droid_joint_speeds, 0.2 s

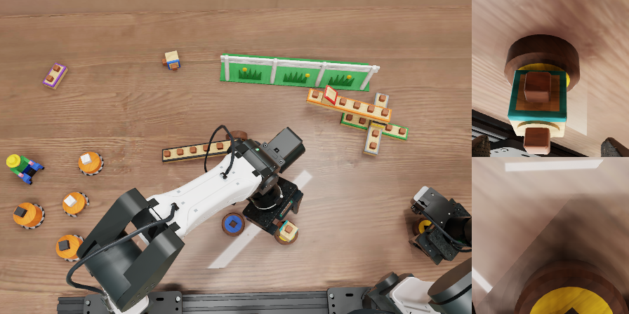R joints -54 85 38 -49 -17 -97, 149 -379 22, 17 19 -97, 68 -74 -3, 78. L joints -49 106 71 -50 29 -101, 168 -64 78, -32 -39 -86, 77 -63 0, 57. Camera 20 38 903, 33 -1 -94, -2 -100 0

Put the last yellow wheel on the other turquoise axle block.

[-0.02, -0.03, 0.00, 0.04, 0.01, 0.02, 0.18, 0.00, 0.00, 0.00, 0.00, 0.00, 0.00, 0.38]
